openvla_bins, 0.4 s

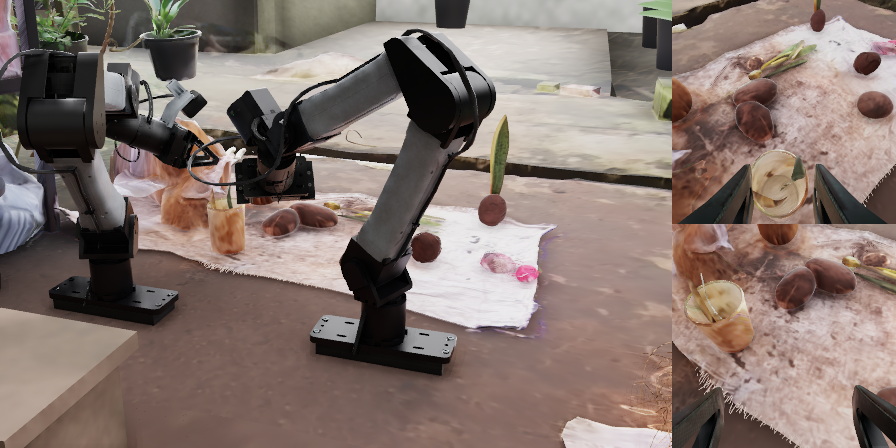R -105 -51 1241, -10 28 95, 99 -6 12, 79. L -231 -122 1313, 78 27 57, 49 31 -81, 38. Camera 524, 1 -94 -34

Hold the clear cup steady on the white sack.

128 128 128 128 128 128 203 122 100 115 111 116 158 203
